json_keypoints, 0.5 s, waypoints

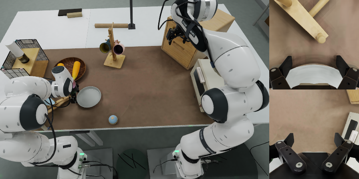R 550 -306 398, 1 5 -100, 14 -99 -5, 88. L 421 392 7, 0 0 -100, 100 -5 0, 88. Camera -140 -19 1028, 51 -3 -86, -5 -100 0
{"right": {"points": [548.2, -312.1, 517.4, 542.0, -252.4, 400.4, 557.2, -358.7, 394.7]}, "left": {"points": [421.0, 392.2, 127.0, 475.0, 389.3, 7.1, 367.6, 395.2, 6.8]}}

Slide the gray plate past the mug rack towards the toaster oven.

{"left": {"points": [422.4, 306.8, 123.3, 475.6, 306.9, 3.1, 368.0, 307.6, 3.6]}}
